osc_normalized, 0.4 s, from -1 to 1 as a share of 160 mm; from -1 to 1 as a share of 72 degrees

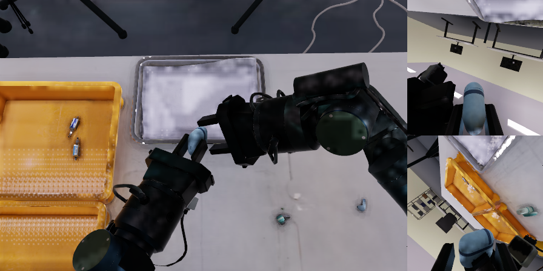R 382 -24 261, 14 79 -60, -69 -36 -63, 48. L 365 9 256, 87 -46 -17, 42 87 -25, 23. Camera 131 -6 860, 39 -1 -92, -1 -100 0

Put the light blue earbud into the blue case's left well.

[0.000, -0.017, 0.008, 0.000, 0.000, 0.000, -1.00, 0.000, 0.000, 0.000, 0.000, 0.000, 0.000, 1.00]
